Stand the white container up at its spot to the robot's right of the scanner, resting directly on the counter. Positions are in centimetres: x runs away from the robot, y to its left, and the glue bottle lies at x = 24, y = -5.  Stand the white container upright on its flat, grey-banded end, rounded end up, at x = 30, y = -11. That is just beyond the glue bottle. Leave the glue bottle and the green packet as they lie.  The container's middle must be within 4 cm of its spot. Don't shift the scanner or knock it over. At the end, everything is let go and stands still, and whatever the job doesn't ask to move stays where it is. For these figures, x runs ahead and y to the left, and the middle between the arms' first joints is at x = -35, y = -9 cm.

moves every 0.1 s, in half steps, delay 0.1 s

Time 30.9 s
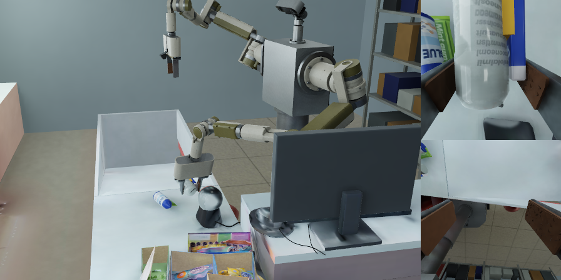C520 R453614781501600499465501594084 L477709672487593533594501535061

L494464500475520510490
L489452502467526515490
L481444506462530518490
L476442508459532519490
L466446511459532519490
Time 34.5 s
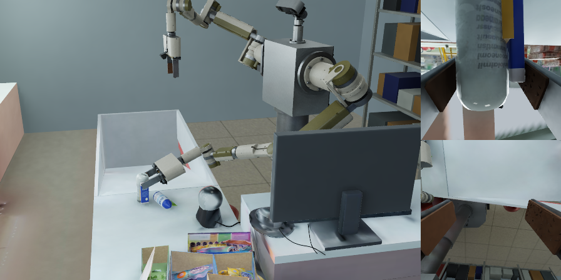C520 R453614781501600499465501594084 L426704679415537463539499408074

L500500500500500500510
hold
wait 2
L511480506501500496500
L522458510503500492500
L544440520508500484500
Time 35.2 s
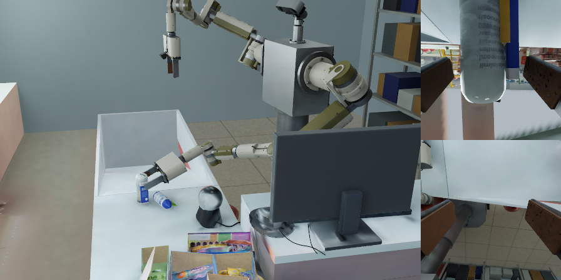C520 R453614781501600499465501594084 L429700681416540464540500408084

L563430525512500474500
L554442526512502479500
L539462521507500486500
L521484508503500492500
L505494504
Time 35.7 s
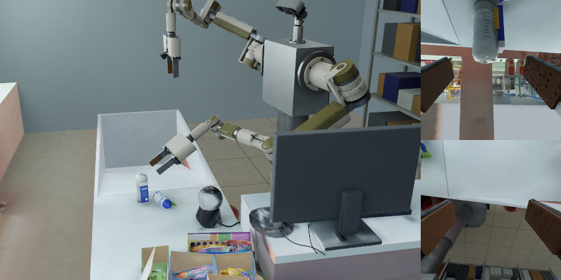C520 R453614781501600499465501594084 L441689686424556467540500408084

hold
hold
hold
hold
hold
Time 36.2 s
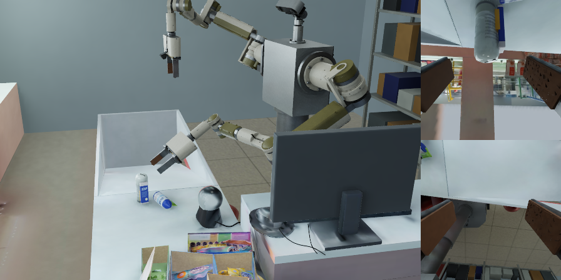C520 R453614781501600499465501594084 L441689685424556467540500408084

hold
hold
hold
hold
hold
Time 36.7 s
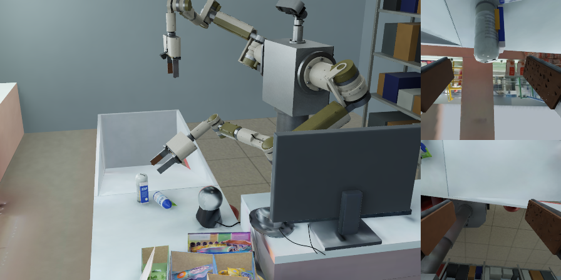C520 R453614781501600499465501594084 L441689685424556467540500408084

hold
hold
hold
hold
hold
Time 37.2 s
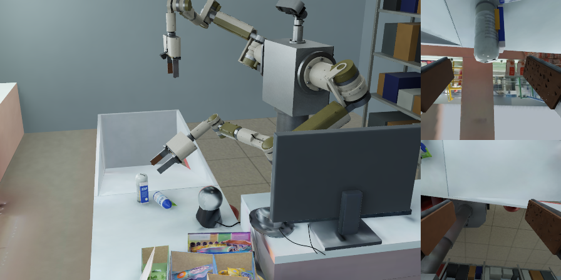C520 R453614781501600499465501594084 L441689685424556467540500408084

done
